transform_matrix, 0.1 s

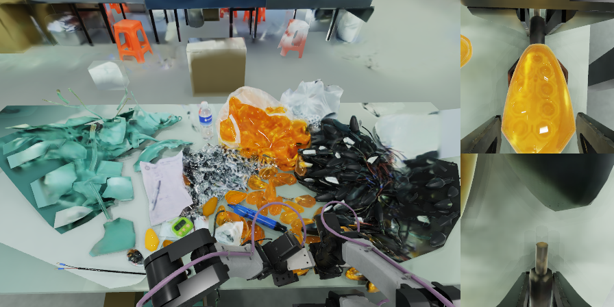R 146 -222 19, 5 2 -100, -99 -12 -5, 15. L 135 -130 42, 8 -58 -81, -99 -14 0, 52. Camera -62 75 827, 67 -2 -74, -2 -100 0
right matrix: 0.118 -0.992 0.049 0.146 -0.993 -0.117 0.024 -0.222 -0.018 -0.052 -0.999 0.019; gripper: 0.015
left matrix: 0.113 -0.990 0.078 0.135 -0.803 -0.138 -0.579 -0.130 0.585 0.003 -0.811 0.042; gripper: 0.052

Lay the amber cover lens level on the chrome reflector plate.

right matrix: 0.117 -0.992 0.045 0.145 -0.993 -0.116 0.025 -0.223 -0.020 -0.048 -0.999 0.019; gripper: 0.011
left matrix: 0.114 -0.991 0.076 0.135 -0.805 -0.137 -0.577 -0.131 0.581 0.005 -0.814 0.042; gripper: 0.049
